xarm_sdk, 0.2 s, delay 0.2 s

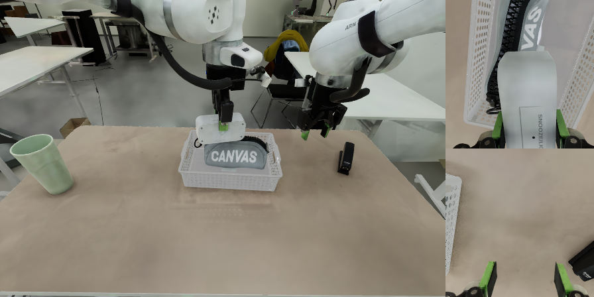R 557 -283 115, 0 0 -100, 23 -97 0, 61. L 530 9 172, 0 0 -100, -97 -23 0, 48. Camera 26 8 485, 78 -1 -63, 0 -100 2
right.set_servo_cartesian([557.1, -282.5, 114.8, -179.8, 0.2, 13.5])
right.set_gripper_position(634)
left.set_servo_cartesian([530.4, 8.9, 172.2, 180.0, 0.0, -76.7])
left.set_gripper_position(495)

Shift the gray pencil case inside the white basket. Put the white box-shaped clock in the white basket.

right.set_servo_cartesian([554.7, -341.9, 105.4, -180.3, -0.2, -4.2])
right.set_gripper_position(642)
left.set_servo_cartesian([503.0, -38.5, 173.8, 180.1, 0.1, -86.4])
left.set_gripper_position(82)
